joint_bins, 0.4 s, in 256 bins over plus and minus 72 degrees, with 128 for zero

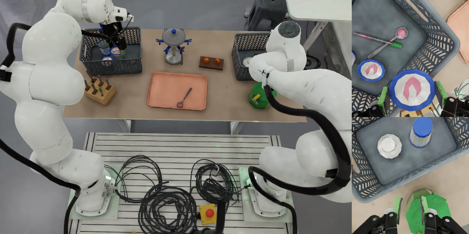R joints -12 -23 18 -147 -2 139 33, 475 -386 160, 29 -12 -95, -41 -91 -1, 30. L joints -9 12 1 -100 -5 104 34, 574 313 156, -15 -7 -99, -62 -77 15, 74. Camera -226 25 1047, 45 0 -89, 1 -100 1

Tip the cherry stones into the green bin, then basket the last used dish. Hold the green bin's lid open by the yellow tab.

131 150 116 150 132 133 88 95 136 127 133 106 124 170 140 106
